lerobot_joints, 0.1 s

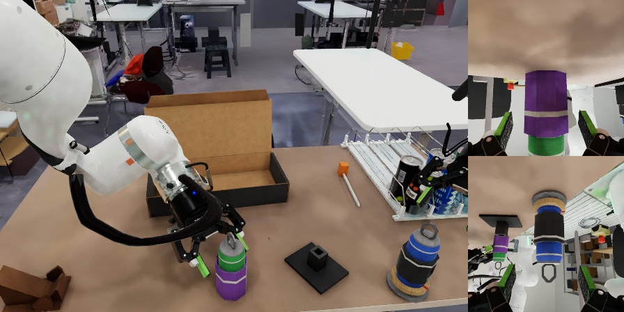R joints -22 -13 2 -140 29 82 28, 288 -374 147, -43 66 -62, -84 -54 1, 84. L joints -20 16 -9 -124 -49 99 -37, 286 30 59, -72 -48 -50, 56 -83 -1, 84. Camera -149 53 564, 85 -7 -52, -8 -100 0
{"right_j1.pos": -22.1, "right_j2.pos": -12.7, "right_j3.pos": 2.1, "right_j4.pos": -140.1, "right_j5.pos": 29.3, "right_j6.pos": 82.2, "right_j7.pos": 28.4, "right_grip.pos": 100, "left_j1.pos": -19.9, "left_j2.pos": 16.3, "left_j3.pos": -8.9, "left_j4.pos": -124.1, "left_j5.pos": -49.1, "left_j6.pos": 99.2, "left_j7.pos": -37.1, "left_grip.pos": 100}

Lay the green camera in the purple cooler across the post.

{"right_j1.pos": -22.1, "right_j2.pos": -12.7, "right_j3.pos": 2.1, "right_j4.pos": -140.1, "right_j5.pos": 29.3, "right_j6.pos": 82.2, "right_j7.pos": 28.4, "right_grip.pos": 99, "left_j1.pos": -20.2, "left_j2.pos": 16.3, "left_j3.pos": -9.2, "left_j4.pos": -124.7, "left_j5.pos": -49.5, "left_j6.pos": 100.1, "left_j7.pos": -36.9, "left_grip.pos": 99}
